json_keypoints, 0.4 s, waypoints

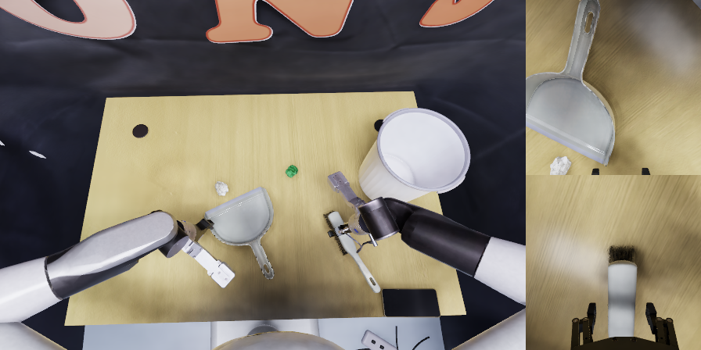R 345 -242 77, 11 4 -99, 37 -93 0, 62. L 327 171 130, 13 -11 -98, -72 67 -17, 53. Camera 187 4 982, 35 -1 -94, -3 -100 0
{"right": {"points": [331.7, -247.0, 195.8, 329.6, -203.7, 76.7, 360.1, -279.4, 76.6]}, "left": {"points": [311.6, 183.9, 248.2, 301.2, 194.8, 123.8, 353.6, 146.2, 136.3]}}

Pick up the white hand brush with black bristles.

{"right": {"points": [335.6, -245.6, 165.0, 333.8, -201.9, 45.9, 364.8, -278.5, 46.0]}, "left": {"points": [311.7, 183.9, 248.1, 301.1, 194.7, 123.7, 353.6, 146.3, 136.1]}}
